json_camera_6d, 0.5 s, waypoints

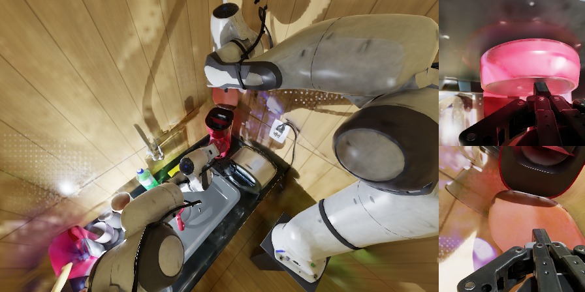R 32 -266 743, 6 26 96, -99 -8 8, 2. L -30 17 951, 30 -19 93, -92 -32 23, 0. Camera 921, 0 -61 -79
{"right": {"position": [0.032, -0.266, 0.743], "rotation": [-0.103, 0.961, -0.258, -0.993, -0.084, 0.080], "gripper": 0.002}, "left": {"position": [-0.030, 0.017, 0.951], "rotation": [-0.253, 0.929, 0.268, -0.919, -0.318, 0.234], "gripper": 0.000}}

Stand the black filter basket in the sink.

{"right": {"position": [0.032, -0.205, 0.746], "rotation": [0.045, 0.965, -0.260, -0.993, 0.015, -0.117], "gripper": 0.016}, "left": {"position": [-0.031, 0.035, 0.913], "rotation": [-0.235, 0.956, 0.174, -0.940, -0.269, 0.210], "gripper": 0.000}}
